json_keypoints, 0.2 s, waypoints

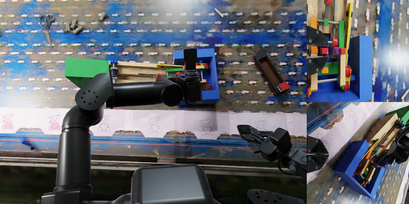R 268 -283 201, 54 54 -65, 70 -71 0, 0. L 514 -82 133, 49 2 -87, 4 -100 0, 19. Camera 153 -7 1102, 24 7 -97, 1 -100 -7
{"right": {"points": [203.0, -347.3, 279.1, 260.6, -275.6, 201.4, 274.7, -289.8, 201.3]}, "left": {"points": [455.1, -84.5, 237.2, 515.0, -101.1, 132.7, 513.4, -62.0, 132.8]}}

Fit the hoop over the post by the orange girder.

{"right": {"points": [203.1, -347.5, 279.1, 260.7, -275.9, 201.4, 274.8, -290.1, 201.3]}, "left": {"points": [455.2, -84.4, 235.4, 514.6, -94.0, 130.8, 513.5, -68.4, 131.0]}}
